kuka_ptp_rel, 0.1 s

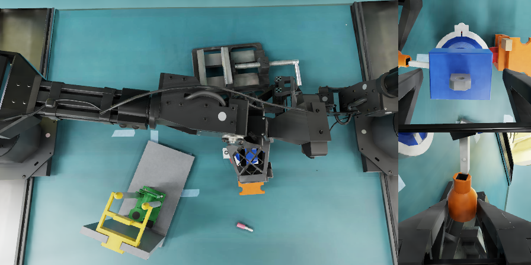R joints -15 11 68 -14 -60 -69, 51 -102 73, 4 95 -31, 33 28 90, 25. L joints -6 31 -26 3 67 -10, -47 -98 144, 1 -29 -96, -100 -5 1, 76. Camera -142 2 673, 23 2 -97, -1 -100 -2

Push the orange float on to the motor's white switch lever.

R: GRIP(13.6)
L: GRIP(76.5)
